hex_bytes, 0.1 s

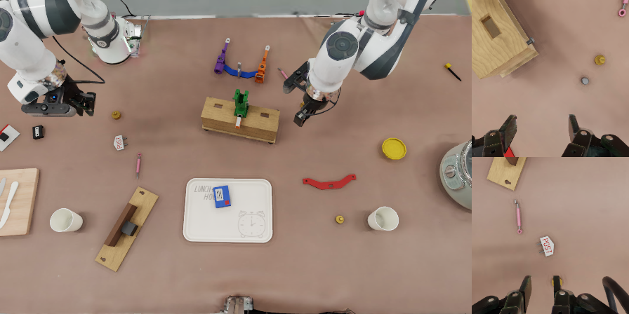R -473 787 427, 0 100 0, -100 0 0, 26. L 220 893 453, -3 100 -1, 69 3 72, 60. Camera 1050, -2 94 33, 100 2 0

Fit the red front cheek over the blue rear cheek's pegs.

800800800800800800B076F276A8318057FD6E14A3
